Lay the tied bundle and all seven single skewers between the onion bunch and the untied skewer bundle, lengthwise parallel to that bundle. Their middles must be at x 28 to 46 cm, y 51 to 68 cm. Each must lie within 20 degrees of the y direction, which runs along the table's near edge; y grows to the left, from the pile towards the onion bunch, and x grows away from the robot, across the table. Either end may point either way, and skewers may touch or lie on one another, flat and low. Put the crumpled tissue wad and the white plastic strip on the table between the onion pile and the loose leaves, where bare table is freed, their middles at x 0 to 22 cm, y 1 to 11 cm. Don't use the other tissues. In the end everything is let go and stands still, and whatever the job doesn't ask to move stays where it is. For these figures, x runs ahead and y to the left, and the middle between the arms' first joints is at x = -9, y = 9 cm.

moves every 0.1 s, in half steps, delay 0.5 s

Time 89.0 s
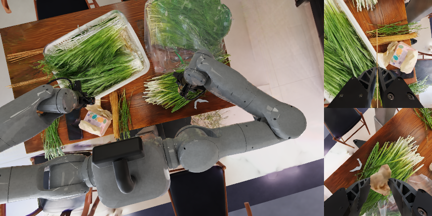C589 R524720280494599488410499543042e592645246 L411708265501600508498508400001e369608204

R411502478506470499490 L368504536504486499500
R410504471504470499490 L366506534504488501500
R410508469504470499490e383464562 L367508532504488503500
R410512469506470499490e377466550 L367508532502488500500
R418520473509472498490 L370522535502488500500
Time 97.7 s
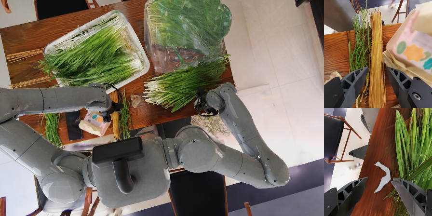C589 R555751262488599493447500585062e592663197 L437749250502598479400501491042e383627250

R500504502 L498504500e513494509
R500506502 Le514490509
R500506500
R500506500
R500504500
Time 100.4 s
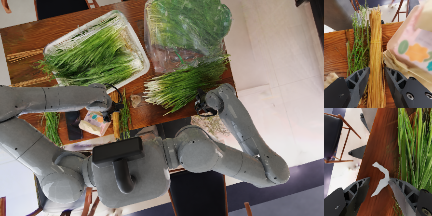C589 R555754262488599493447500585043e592663198 L437750250502598479400501491031e385626252

R500466500 L501472496
R497450505500498500490 L502460490
R494442507500496500490 L503456484
R494446511 L505454476
R494452509502496500490 L506454471
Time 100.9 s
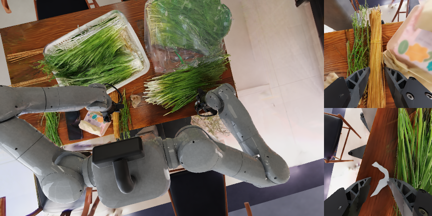C589 R555752261489599493447500585043e592663198 L437749250502598479400500491031e385624250

R497472505 L506460473
R499490506e505486507 L505466476
Re507486507 L503480486
L501494496
hold
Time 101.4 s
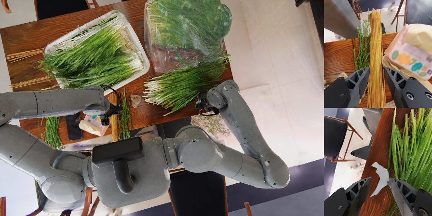C589 R554740263488599492445501584043e592662197 L438738244502598479400500491031e383618245

hold
hold
R493484505500496500490 L502474490
R486470509 L502452482
R473458521502490500490 L500414488502496500490
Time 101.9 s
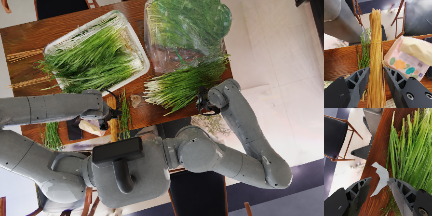C589 R554739263488599492445500583043e593661199 L438735242502598479400501491031e381613240

R462452527502484500490 L497386493502492500490
R450452535502478498490e524476584 L467390520506478499490
R443454539502474498490e522466602 L437404538507462497490e432518355
R432466541500468498490 L410444553505446495490e424564364
R425474546500464498490 L393478564506440493490
R419482536500462500490 L384490558504438493490
R415486525502462500490 L382490558506436493490
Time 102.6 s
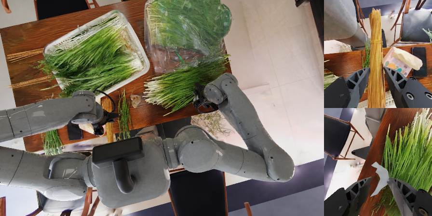C589 R544728269489599490435500576043e595657213 L433711240504598479402500478031e373610219

R414492509500462498490 L381492555506438493490e485564436
R415494497500462498490 L379492553506442493490e495542454
R417496479500464498490 L374494548507446497490
R417498467500466498490 L373496543507448497490
R422502451500466500490e425446587 L372496539507450497490e506480489
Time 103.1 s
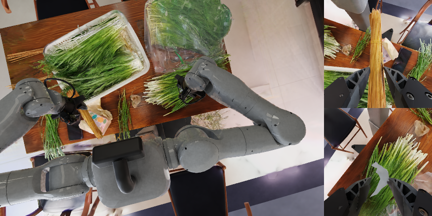C589 R525722276492599488416499554043e594648241 L407705253517598487424504435031e361623194

R428504442500470500490e419446577 L368498536507450497490e508464500
R437502440500472498490 L363502529504454499490
R433504437500472498490 L366506526504456499490
R434512435500472500490 L368504526506456499490e499490526
R436518434500472500490 L368502528506456499490e501478537
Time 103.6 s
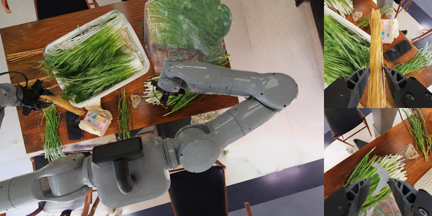C589 R502721270495599486403499526043e579637267 L376703265524597503463512408031e359633185

R442528435498474500490e376486548 L369522522504458501490
R443536441498476500490e370488537 L377542524506460501490
R466562467500482498490 L418586512502472502490
R482584478500486498490 L458620504498484502490
R499586485499492496490e428522512 L489638494496492499490
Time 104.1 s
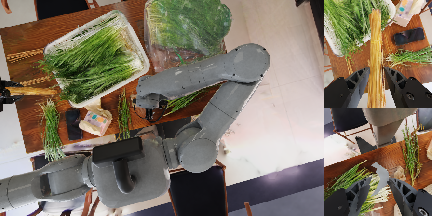C589 R486723255500599486400500503043e555630284 L341703273521596518503518402031e359630190

R500578490498494498490e434510505 L499638494
R506566501 L506620491496498499490
R504558499 L504602491
R503544496e458502497 L501570494
R503534496e454488495 L501548494
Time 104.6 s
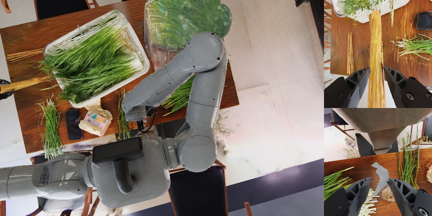C589 R476739245501599486401499488043e531633292 L323726278515595527525522406031e359632202

R505518507500496498517 L500522500500500500518
R503506505500498498517 L502508500500500500518
R499502504502500500514 L502500502500500500514
hold
hold
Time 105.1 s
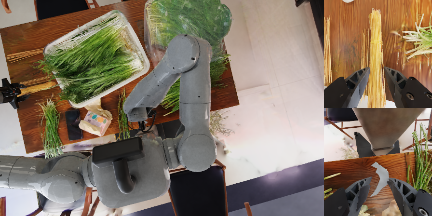C589 R476752245501599486401500487043e520636292 L324748277515596525526521406031e358639212

hold
hold
hold
hold
hold
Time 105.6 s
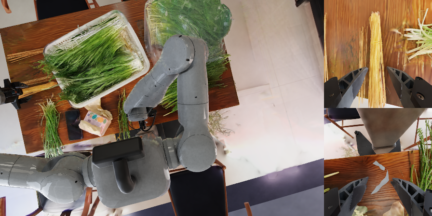C589 R477753245502599486401500486059e519632291 L324749277515596525526521406047e359639212

hold
R500474500 L498476500
R500448500 L498452500
R497410504 L495414503500500500500
R497384505e546406473 L496388501
R512380529502510502500e588404461 L509374508500506500500
R532388552504518503500 L525374505498512502500
R558420573504530503500 L560398504499528506495e500490441
R576448589504538503500 L592422500499540506495e500504439
R589466594502544502500 L622452504501546506491
R589472594502544502500 L624474503500550510494
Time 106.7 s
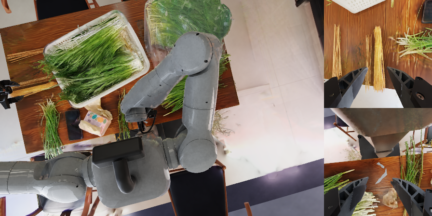C589 R479731246503599484401501488059e532620286 L325727276516596521525516404047e358633204

R592474590500544502500 L633488497498552508492
R593472586500544502500 L630490494498552510494
R598472581499544504500 L628494492500552510491
R600472578499544504500e583592413 L628492492500552510494
R602470570499544506500 L628492492500552508493e513450527
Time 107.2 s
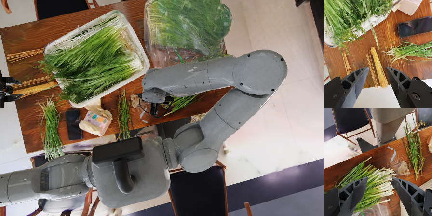C589 R500717267498599485402501520059e567616269 L348711275515598511489513401038e359630193

R605470566498542508500 L627498489500554508495e517448536
R604470560498542510500 L626500485500556508495
R612466562500542508500 L626500483501558506500
R644458566499550506500e487372446 L626502483501558506500
R656458567500552502500e481396461 L626504481501560506500
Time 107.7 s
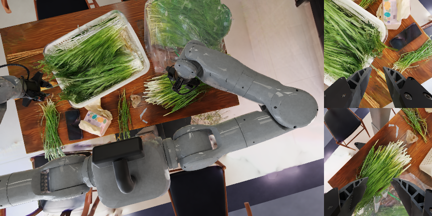C589 R528711286494599485416503555059e590628249 L382708273510599505445510417026e361624195

R640468553498544500500 L627506479499562504500
R617476544497538504500 L627506479499560504500e546472593
R588480536497530504500e487476512 L624508481499560504500e556478597
R562486527499522504500e482470517 L629508479500562502500
R536494512498510498500 L627506479500562502500
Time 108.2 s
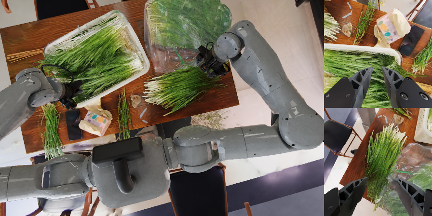C589 R556703300482597486441500581059e593625238 L415709269505600503411506456022e369611210

R512500502 L627506479500562502500
Re482470509 L626510483502562502500
Re478462510 L626514481502560502500
R507500497 L623524476502556500500e602530580
L620536473500554500500e604544572
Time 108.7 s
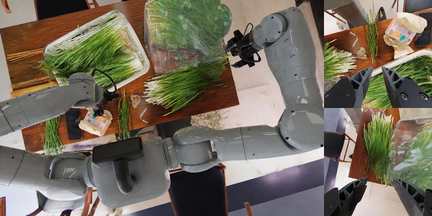C589 R576699308476597489461500592059e590618238 L447710264503600499400503510022e386604234

Re482472509 L615550466498550500500
Re475464511 L609560467500546498500
R505502497 L601570464498544500500
L598574461498542500500
L576586469498534500500
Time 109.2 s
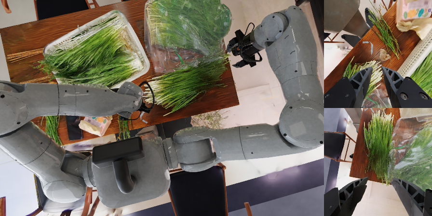C589 R576699308477597489460501592059e587613240 L479716258500600500420500559022e413607254

Re480474510 L554598474498528500500e570592518
Re478472510 L526582483500516502500e540578514
R503500496 L509562486498508502500
L502532498
L498512502
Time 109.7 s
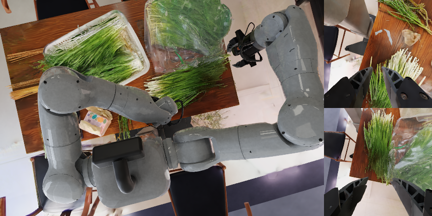C589 R576699308477597489460501592059e585610241 L504734249501600500449500586022e439622264

L499502504
hold
hold
hold
hold
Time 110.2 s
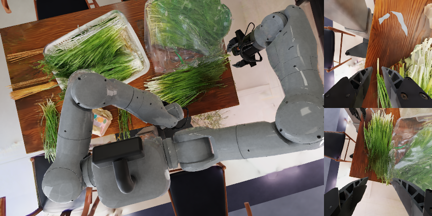C589 R576699308477597489461501592059e583608242 L508747246500600500457500590022e447634267

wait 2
L502508502
L503516505
L502512500
L502512500
L502516500
L502512500
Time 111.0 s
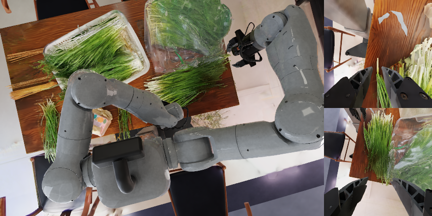C589 R576699308477597489460501592059e582607242 L508748247500600500457500590022e447635267

L500512498
L500516498
L501514496
L500508498
L500504498
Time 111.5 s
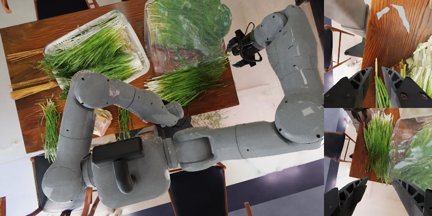C589 R576699308476597489460501592059e582607242 L508752248500600500457500590022e449637267

L500504498
Le509494498
Le507492497
hold
hold
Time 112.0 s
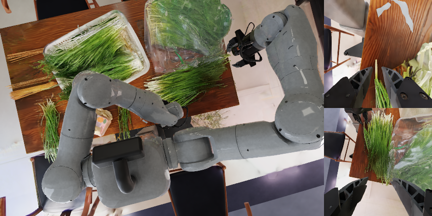C589 R576699308476597489460501592059e582607242 L508754248500600500457500590022e449638267

hold
L500500500500500500478
L500500500500500500478
L500500498500500500491
L500500498500500500495
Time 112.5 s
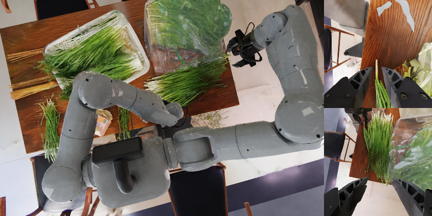C589 R576699308476597489460501592059e582607242 L508754248500600500457500590022e450638266

L500500498500500500495
L500500498500500500495
L500494488
L502486478
L504468480
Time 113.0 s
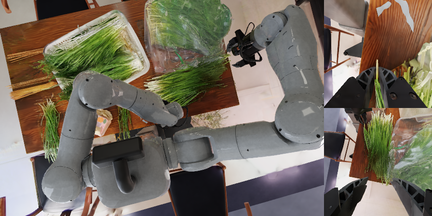C589 R576699308476597489460501592059e582607242 L508754248500600500457500590006e450637266

L503454486500504500495
L500446498500506498495
L499442506500506498495
L495442513500506500495
L496444518500506498495
L496450518502504498495
L495456513500504500495
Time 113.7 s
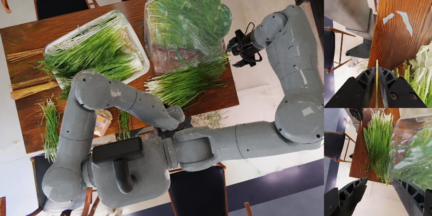C589 R576699308476597489460501592059e582607242 L508746244500600500458500591006e449633266

L498474510e484492501
L501490504
hold
hold
hold
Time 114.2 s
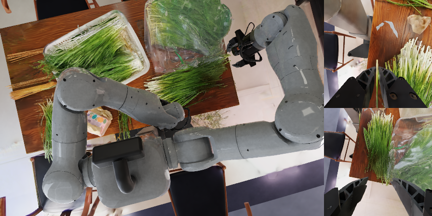C589 R576699308476597489460501592059e582607242 L507733247499600500463500593006e443625265

L494498517500504498495
L486498536500506498495
L477498554500508500495
L472496568500510500495
L469498573500510500495e465492501
L469500571500510500495e472490498
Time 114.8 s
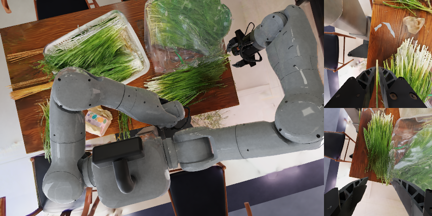C589 R576699308476597489460501592059e582607242 L506732250500600500465500594006e439625266

L474514556502506502495
L486528530
L494522507e508496500
L497508504e511484494
L496500507
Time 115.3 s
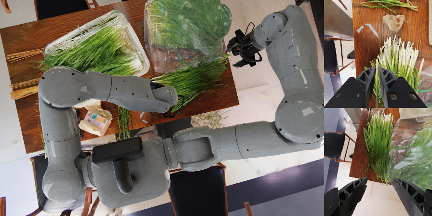C589 R576699308476597489460501592059e582607242 L499731265500600500475500597006e432626267

L499500504
hold
hold
hold
hold
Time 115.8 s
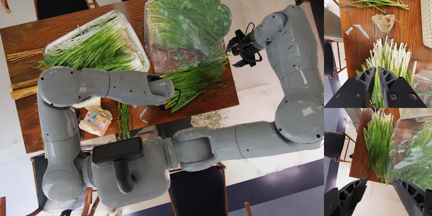C589 R576699308476597489460501592059e582607242 L498735268500600499475501597006e431626267

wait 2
L500506502
L497512504502498498495
L498516500e522480492
L496516497e529474490
L493512503
L497508504
L500504500500500502514
L500502498498500500506e509494496
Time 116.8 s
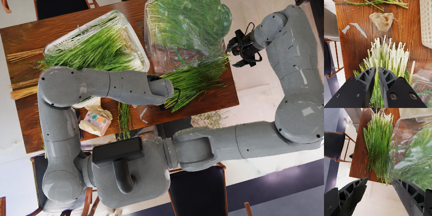C589 R576699308476597489460501592059e582607242 L498738269501600500474500597006e432625267

Le507492497
L495500503
hold
hold
hold
